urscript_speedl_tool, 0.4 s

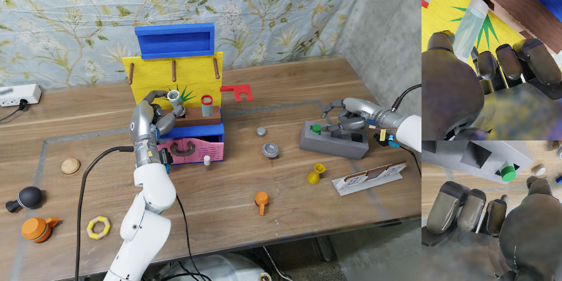R 361 668 538, -53 85 7, -22 -5 -97, 41, tips -56 -135 236, -55 -187 237, -22 -139 139, -2 -145 133, 13 -153 127. L -96 540 514, 61 31 73, -77 0 64, 28, tips -52 151 217, -53 192 218, -21 150 135, -3 156 125, 14 163 110. Camera 793, 0 82 58, 100 0 0

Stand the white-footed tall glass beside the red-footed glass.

speedl(in_tool([0.018, -0.019, -0.006, 0.10, 0.08, -0.06]), a=5) # right
rq_move(134) # right
set_thumb([0.000, 0.000, 0.000]) # right
set_index([0.000, 0.000, 0.000]) # right
set_middle([0.000, 0.000, 0.000]) # right
set_ring([0.000, 0.000, 0.000]) # right
set_little([0.000, 0.000, 0.000]) # right
speedl(in_tool([0.000, 0.000, 0.000, 0.00, 0.00, 0.00]), a=5) # left
rq_move(255) # left
set_thumb([0.000, 0.000, 0.000]) # left
set_index([0.000, 0.000, 0.000]) # left
set_middle([0.000, 0.000, 0.000]) # left
set_ring([0.000, 0.000, 0.000]) # left
set_little([0.000, 0.000, 0.000]) # left
